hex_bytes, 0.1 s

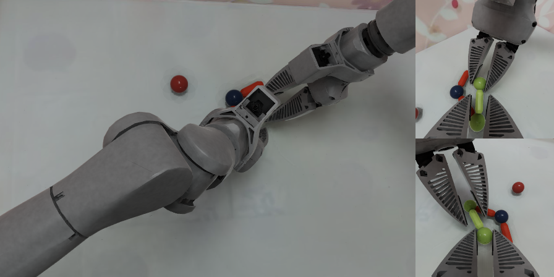R 185 766 255, -49 86 -17, -33 0 94, 33. L 152 749 218, 38 84 40, 73 -1 -69, 35. Camera 799, 9 97 24, 100 -9 0

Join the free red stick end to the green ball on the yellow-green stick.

800800800800800800FFF8477B47ED80A81881FA1F
